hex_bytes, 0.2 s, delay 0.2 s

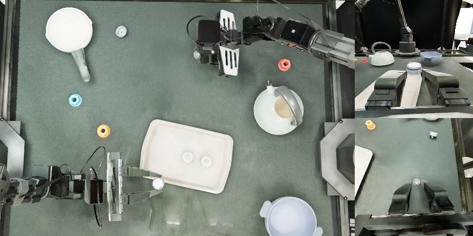R 77 812 254, -65 76 -1, -3 -2 100, 21. L -24 761 -62, 100 -8 0, 0 0 -100, 24. Camera 856, 3 99 11, 100 -3 0

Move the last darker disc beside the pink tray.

7E27F781E807807806C7F800800800800800800B36
